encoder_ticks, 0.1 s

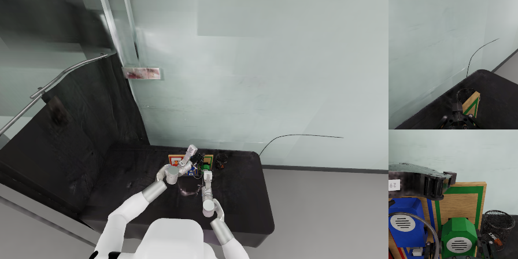R joints 7 17 -32 -105 21 17 -32, 539 -98 184, 99 8 -14, 9 -100 1, 52. L joints -47 17 52 -87 -44 28 9, 596 -80 266, 75 -62 -24, -64 -77 -2, 0. Camera -41 -64 1186, 67 5 -74, 8 -100 1
2129,2239,1679,851,2286,2239,1683,52,1518,2245,2644,1054,1546,2365,2145,0

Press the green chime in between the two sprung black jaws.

2151,2231,1683,873,2290,2239,1690,36,1522,2246,2646,1056,1548,2360,2143,0
